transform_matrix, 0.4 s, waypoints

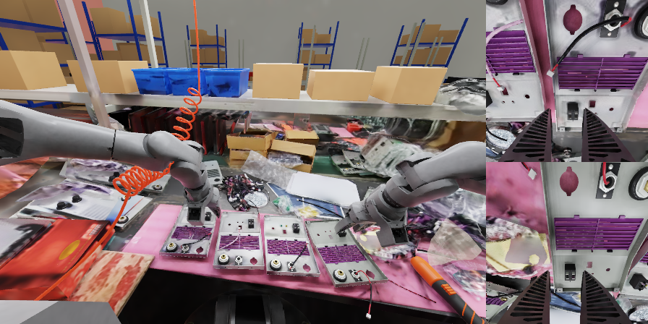R 246 -333 50, 45 4 -89, -9 100 0, 57. L 326 147 44, 45 -2 -89, 4 100 -1, 56. Base. Camera -242 26 557, 89 -1 -46, 0 -100 0
right matrix: -0.888 -0.091 0.452 0.246 -0.079 0.996 0.045 -0.333 -0.454 0.004 -0.891 0.050; gripper: 0.057
left matrix: -0.890 0.042 0.455 0.326 0.035 0.999 -0.024 0.147 -0.455 -0.005 -0.890 0.044; gripper: 0.056
base: 0.000 0.000 0.000

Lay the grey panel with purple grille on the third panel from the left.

right matrix: -0.886 -0.089 0.455 0.248 -0.078 0.996 0.044 -0.334 -0.457 0.004 -0.890 0.051; gripper: 0.056
left matrix: -0.889 0.049 0.455 0.326 0.044 0.999 -0.022 0.147 -0.455 0.000 -0.890 0.039; gripper: 0.057
